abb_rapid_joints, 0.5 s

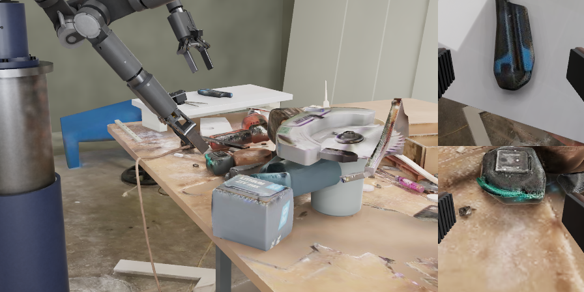R joints -16 103 -28 -108 38 100 133, 356 -124 64, 64 -3 -77, -4 -100 0, 73. L joints -129 -65 115 -88 -55 90 37, 626 372 158, 23 -43 -87, -89 -45 -2, 74. Camera -109 -1064 348, 47 84 -26, 88 -48 0
T_ROB_R: MoveAbsJ [-15.6,103.1,-27.8,-107.8,37.9,99.9,132.6], vmax, fine, tool0;
T_ROB_R: g_MoveTo 73.1;
T_ROB_L: MoveAbsJ [-128.5,-65.0,114.6,-88.1,-55.1,90.4,37.0], vmax, fine, tool0;
T_ROB_L: g_MoveTo 73.8;

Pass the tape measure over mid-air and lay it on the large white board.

T_ROB_R: MoveAbsJ [-17.7,99.5,-28.0,-104.5,33.9,95.8,128.0], vmax, fine, tool0;
T_ROB_R: g_MoveTo 74.8;
T_ROB_L: MoveAbsJ [-128.4,-65.1,114.7,-87.9,-55.1,90.5,37.1], vmax, fine, tool0;
T_ROB_L: g_MoveTo 74.8;
